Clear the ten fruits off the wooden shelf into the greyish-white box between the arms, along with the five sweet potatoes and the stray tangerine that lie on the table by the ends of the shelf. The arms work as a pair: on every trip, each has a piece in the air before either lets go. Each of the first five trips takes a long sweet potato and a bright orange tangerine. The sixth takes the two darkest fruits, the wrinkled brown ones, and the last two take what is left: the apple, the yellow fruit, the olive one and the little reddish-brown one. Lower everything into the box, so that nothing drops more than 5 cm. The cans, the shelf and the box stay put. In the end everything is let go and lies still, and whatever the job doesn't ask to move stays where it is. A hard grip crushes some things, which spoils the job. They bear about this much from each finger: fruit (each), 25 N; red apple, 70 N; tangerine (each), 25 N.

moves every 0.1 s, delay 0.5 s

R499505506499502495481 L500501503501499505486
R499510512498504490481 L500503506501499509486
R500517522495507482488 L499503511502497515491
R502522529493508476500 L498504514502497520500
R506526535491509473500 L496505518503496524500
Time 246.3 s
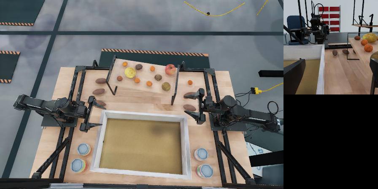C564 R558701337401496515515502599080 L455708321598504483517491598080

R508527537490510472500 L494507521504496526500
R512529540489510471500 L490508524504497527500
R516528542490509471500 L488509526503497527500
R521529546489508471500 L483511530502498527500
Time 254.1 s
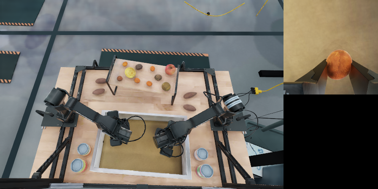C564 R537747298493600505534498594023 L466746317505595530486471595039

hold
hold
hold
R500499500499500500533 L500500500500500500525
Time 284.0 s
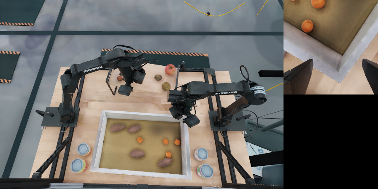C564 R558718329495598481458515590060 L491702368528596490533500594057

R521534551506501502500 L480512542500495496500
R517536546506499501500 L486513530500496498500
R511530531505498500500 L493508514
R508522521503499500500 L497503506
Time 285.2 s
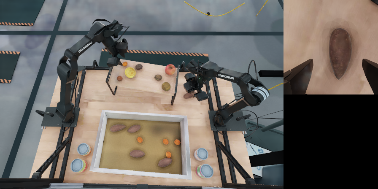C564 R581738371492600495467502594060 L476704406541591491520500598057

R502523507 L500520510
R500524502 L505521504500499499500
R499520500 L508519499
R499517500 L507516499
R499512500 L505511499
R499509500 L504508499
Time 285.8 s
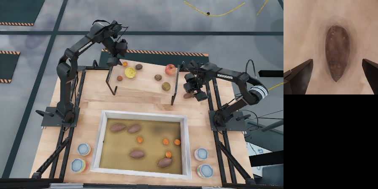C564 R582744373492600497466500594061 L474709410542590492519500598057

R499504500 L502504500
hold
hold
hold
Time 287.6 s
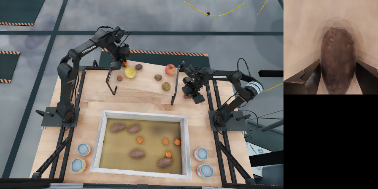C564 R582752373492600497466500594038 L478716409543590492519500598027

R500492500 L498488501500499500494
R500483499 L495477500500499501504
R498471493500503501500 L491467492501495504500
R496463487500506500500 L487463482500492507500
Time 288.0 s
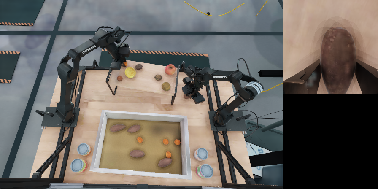C564 R582752373492600497466500594038 L478716409543590492519500598024

R492458476499510500500 L496470464499492508500
R490458467499512499500 L504481450498493509500
R485464461499514498500 L513495439498497510500
R479469459500514497500 L516502434498499509500
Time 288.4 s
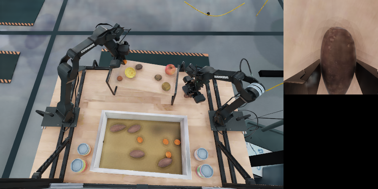C564 R581746372491600498466499594038 L476709408541591493516500599024

R473476459501513497500 L515507432499501508500
R469481458502512497500 L513510433499502508500
R466486459504512498500 L509515434500502507500
R465489458505511498500 L507518433501502507500
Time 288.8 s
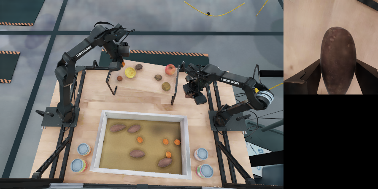C564 R577730361493600498482501598038 L477700390530595495507503600024

R466491457505511500500 L505523434503502505500
R466492456506511502500 L503526435504502504500
R468499456506512503500 L500532438505501501500
R470504455506513504500 L499535440505500498500
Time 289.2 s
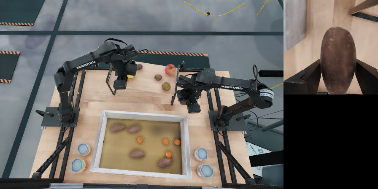C564 R565722344498600502499498600038 L482703363518598494509505599024

R479515461506513502500 L499538441504501494500
R485523466507513501500 L499539442502501492500
R494534475508513499500 L498539441500502490500
R500541481508513498500 L497539442498503488500
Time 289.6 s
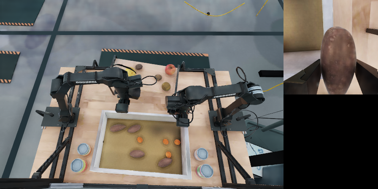C564 R551719327498599512515488598038 L483714336513599498512500599024

R504539490506510498500 L494537445496503487500
R506534496505507498500 L493535449494504488500
R505526501503504499500 L493529462494503491500
R504521502502503499500 L495525474496502493500
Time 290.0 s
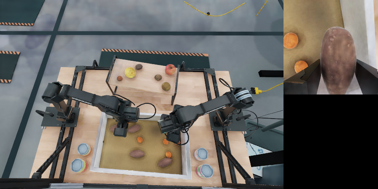C564 R544728313499597523532478592038 L482729313523597502513495599024

R502514502 L497520485498501496500
R502512502501501499500 L498516490498501498500
R501508502 L500512496
R501506502 L500510498
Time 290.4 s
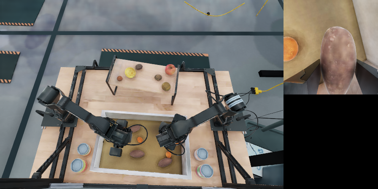C564 R547742311505595531541470586038 L479743292538592494518499598024

R501503501 L500505500
hold
hold
hold
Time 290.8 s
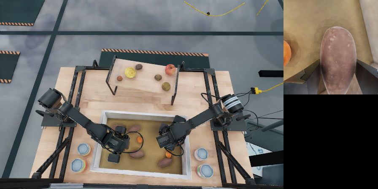C564 R548747312506595531542469585038 L479749288542590491519501598024

hold
R500500500500500500529 L499500500500500500540
R499499500500500500529 L500498500500500499540
R498492498500500500520 L500489502501499500532
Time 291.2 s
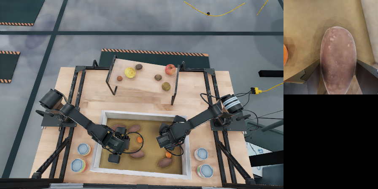C564 R548748313506595531542469585038 L479750288542590491519501598024

R499485495 L500478505501499501512
R499472495499502501500 L507463516502496504500
R499462496499503501500 L512454527502493506500
R500453501498505502500 L516451539503490508500
R501448506498506503500 L516456548503488509500
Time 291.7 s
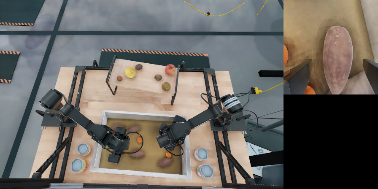C564 R547747312505595531542469585065 L478749288542590491519501598064

R498450515498508504500 L518460554502487507500
R495454521498510505500 L515467558502487506500
R489463533500511505500 L515471561501487504500
R483469539501511506500 L514475562501487502500
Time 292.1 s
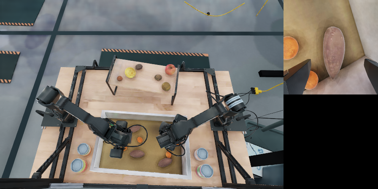C564 R547733311505595530545471584065 L483733298535594498510499600066

R481478546502511507500 L512478564501487500500
R480484548502510507500 L510480565500488499500
R481487550503509508500 L508479565500488497500
R482487551504508508500 L506479565501489495500
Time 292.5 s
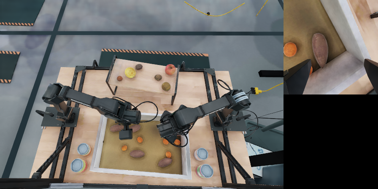C564 R545714319503596528558476578065 L490718321527596506491496600066

R485486552505507509500 L503478565502489493500
R487485553505507510500 L501477565502489492500
R489488553505507512500 L497479566502489492500
R491490554505507514500 L494482566502489492500
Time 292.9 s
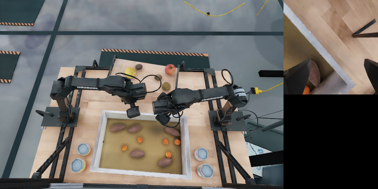C564 R537707338497595531570480568065 L495710347527596511474496596066

R493498548503508512500 L490494562501490494500
R494505541502508510500 L488503558500490496500
R496508528501506507500 L489509542499493498500
R498508521501505505500 L491509528499495499500
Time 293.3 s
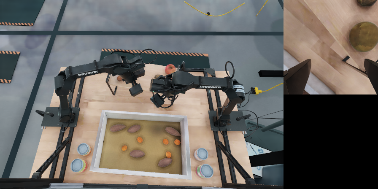C564 R532702359488592537579486560065 L495701374534592519458497591066

R499504510500502502500 L496506512
R499501503 L499503505
hold
hold
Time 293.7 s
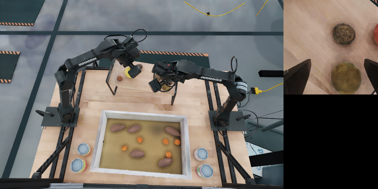C564 R530703376479588543586496550065 L491701397537590524446500584066

hold
hold
R499505506500502502500 L509502503499500500500
R499508512500503503500 L517505506
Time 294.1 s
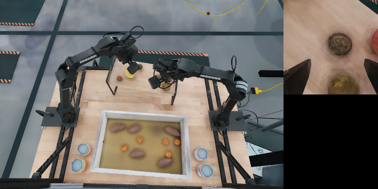C564 R530704378478587543587498549065 L490703400536590524445500583066

R497515516501503502500 L518511508
R495517515 L514517508
R495518511 L511520507
R497515508 L509522506
R497511506 L507518504
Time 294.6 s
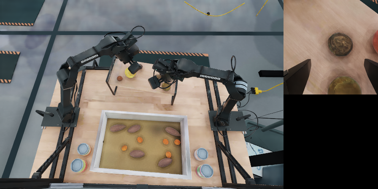C564 R529705380478587543588499548065 L492703401537590524445501583066

R497509504 L505514504
R498507504 L504510503
R499506503 L503509502
R500503501 L501504501
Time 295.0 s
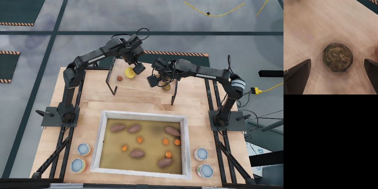C564 R528712385477586545589500546065 L498711404537590523445501584066

R500502500
hold
hold
R500500500500501501494 L500500500500500500494
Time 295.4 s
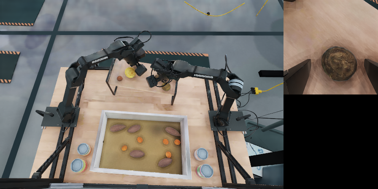C564 R527715387477587545589500546065 L500715405536590523445501583066

R500500500500500500494 L500500500500500500494
R500500500500500500488 L500500500500500500488
R500499500500500500488 L500501500500500500488
R500501500500500500488 L500500500500500500488
R500500500500500500488 L500500500500500500488
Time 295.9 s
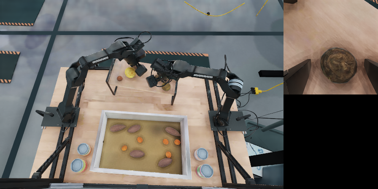C564 R527716387477587545589500546065 L500716405536590523445501583066

R500500500500500500488 L501499500500500500488
R500500500500500500488 L500500500500500500488
R500500500500500500488 L500499500501500500488
R500500500500500500488 L500500501500500500488
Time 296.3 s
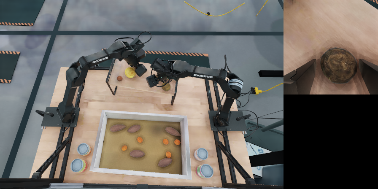C564 R527716387477587545589500546049 L500716405536590523445501583049

R500500500500500500488 L500501500500500500488
R500500500500500500494 L500500500500500500494
R500500500500500500494 L500501499500500500494
R500500500500500500494 L500499500500500500494
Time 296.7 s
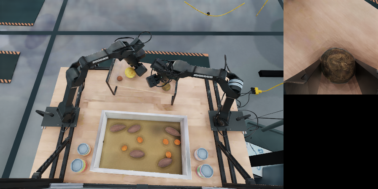C564 R527716387477587545589500546037 L500716405536590523445501583036

R500500500500500500504 L499501500500500500504
hold
hold
hold
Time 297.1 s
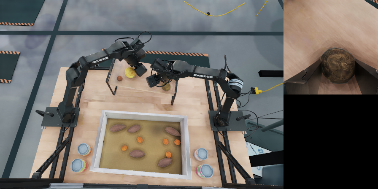C564 R527716387477587545589500546037 L500716405536590523445501583035

hold
hold
R500493497 L501489500
R500485495 L501477500500501499500
R498475486500498500500 L507469496501503496500
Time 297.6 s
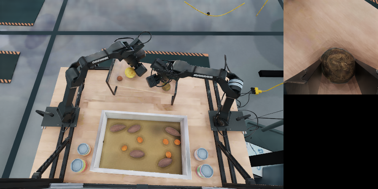C564 R527716387477587545589500546037 L500716405537590523445501583035

R497470478 L512468492501504494500
R496473464500495499500 L507476476501505497500
R495477455500494498500 L499483461500505500500
R494488449500493497500 L491493446500505504500
R495496448500493496500 L484497439500505506500
R497509448500494494500 L481504435499505507500
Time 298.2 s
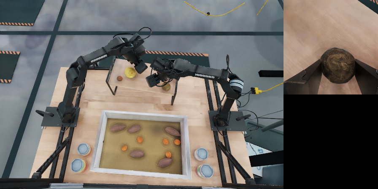C564 R526708382477587544588499548037 L503705404541588523447503585035

R498517448501494493500 L482508435499505506500
R500523451501495493500 L485514436499505506500
R501526452501494493500 L488518436498506506500
R504527454502494494500 L493521436498506504500
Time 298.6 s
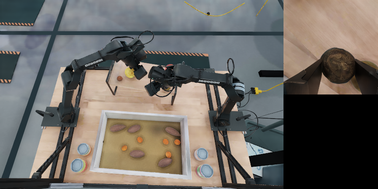C564 R523702362476588542583496556037 L500701384539590520454500589035

R505527454504495495500 L495523437498505503500
R504526453504494499500 L497526438498505503500
R503526453504493502500 L497527437498505502500
R504532457502493504500 L497530439499504501500
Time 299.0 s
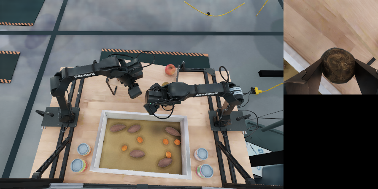C564 R523710342481589541577488562037 L493706357533593515461498592035

R504537461501492505500 L497533440499503500500
R505540469500492504500 L495538444500501498500
R506540475500492503500 L494541446501501496500
R506535484499494502500 L494544456501499495500
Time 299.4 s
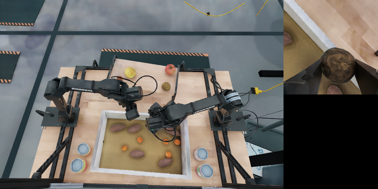C564 R524720323480587544571482568037 L491715331530595511468499595035

R505530490499496501500 L495544464501499494500
R503523496 L498537477501498494500
R502519497500498500500 L499531486501498495500
R501514499 L500522495
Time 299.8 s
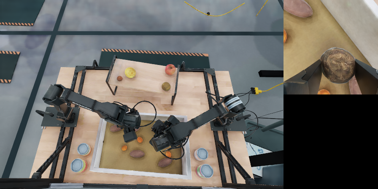C564 R527736310470586542564485575037 L489730308532594510471500596035

R500511501 L501518499
R500508502 L502511499
R500507502 L501509500
R500503501 L500505500
